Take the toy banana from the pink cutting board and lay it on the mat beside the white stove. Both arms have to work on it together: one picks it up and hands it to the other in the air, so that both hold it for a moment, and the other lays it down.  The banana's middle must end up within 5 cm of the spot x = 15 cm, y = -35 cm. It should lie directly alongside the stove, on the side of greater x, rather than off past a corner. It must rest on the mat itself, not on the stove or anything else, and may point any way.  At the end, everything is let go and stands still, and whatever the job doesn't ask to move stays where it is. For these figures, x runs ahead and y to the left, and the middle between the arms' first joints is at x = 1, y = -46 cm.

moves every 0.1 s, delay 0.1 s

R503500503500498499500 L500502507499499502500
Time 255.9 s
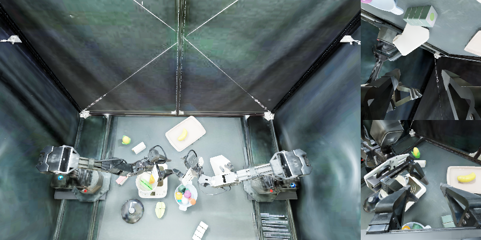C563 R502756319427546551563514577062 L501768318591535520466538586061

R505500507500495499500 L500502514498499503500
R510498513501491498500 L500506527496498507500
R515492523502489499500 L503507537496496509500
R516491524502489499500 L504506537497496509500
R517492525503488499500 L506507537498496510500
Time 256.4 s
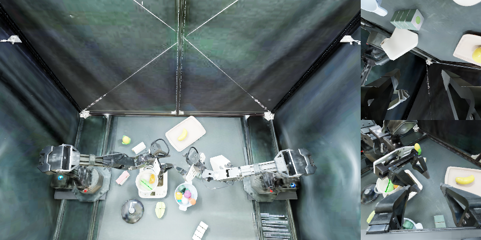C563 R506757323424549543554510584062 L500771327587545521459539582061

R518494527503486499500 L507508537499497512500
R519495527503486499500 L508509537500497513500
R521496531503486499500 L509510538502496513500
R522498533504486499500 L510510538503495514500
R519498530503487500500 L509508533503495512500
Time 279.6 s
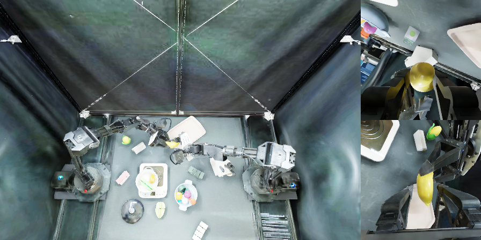C563 R499774348430565532470434568050 L496775346579545458521544587030

R504502504
R504503504
R503503503
R509497500500501499510 L498500499
R515490497500501499510 L496500499
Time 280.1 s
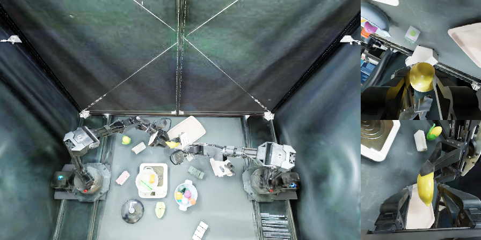C563 R499774348431565532469434568053 L496775346579545458522544587030

R523481492500501499506 L490503499501500501490
R528476488 L486505498504500501490
R528477486 L485504498505501501490
R524481486 L479509495512502502490
R520486486499499500500 L472514493518503504490
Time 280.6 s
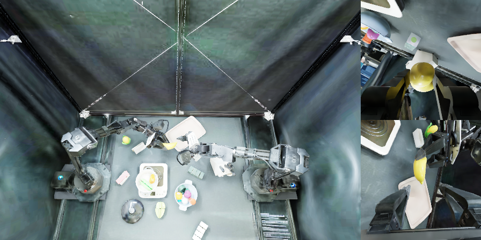C563 R508765346432565533469433568060 L491778345578548459521542588030

R513492490 L470520490522504506490
R507499494 L472524489523504506490
R502503496 L477530488523505507490
R502504496 L481531488521505506490
R502504497 L488523492514504505490
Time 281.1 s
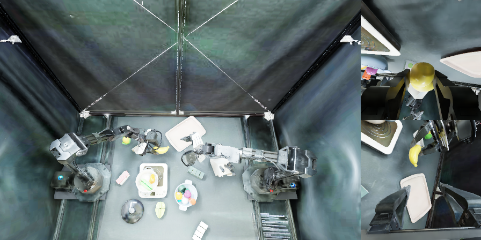C563 R512761344431565533470433568060 L480787342571565473523514596030

R501503497 L492521494510502504490
R501502498 L495520496508501503490
R501502498 L496521495507502502490
L496520495505502503490
L496518495504501503490
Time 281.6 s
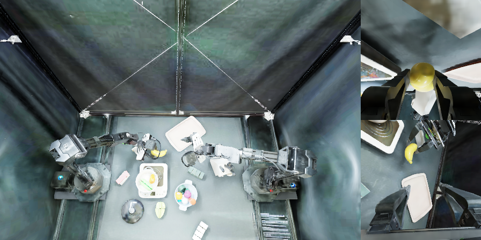C563 R512762343432565532469434568060 L477795340568571482526500597030

L498516496502501502490
L498515496
L498514496
L498514496
L498514496
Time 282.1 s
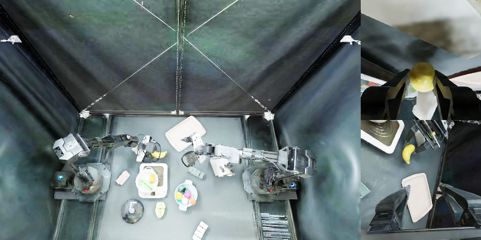C563 R512762343432565532469434568060 L477800340567572484526497596030

L498511496
L498508497
L498507496
L498507496
L498507496
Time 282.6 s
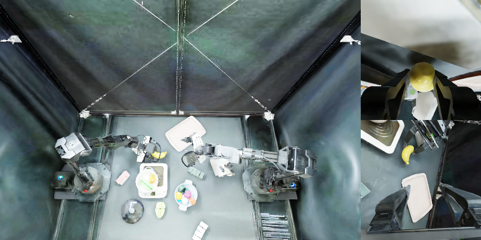C563 R512762343431565532469434568060 L477801340568572484526497597030

L498507496
L498507496
L498507496
L498507496
L498506496
L498506496
L498506496
L498505496
L498505496
L498505496
L498505496
L498505496
L498506496499501502519
L498505496499501502519
L498505496500501502516
hold
